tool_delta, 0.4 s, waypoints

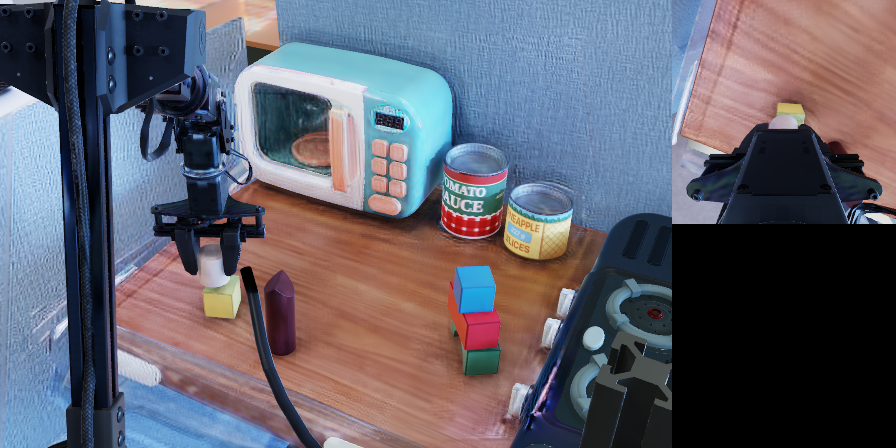R -115 480 634, 1 100 -4, 100 -1 -4, 28. Camera 541, 0 57 82, 100 0 0

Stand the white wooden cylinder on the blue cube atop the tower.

R473615432500502513472
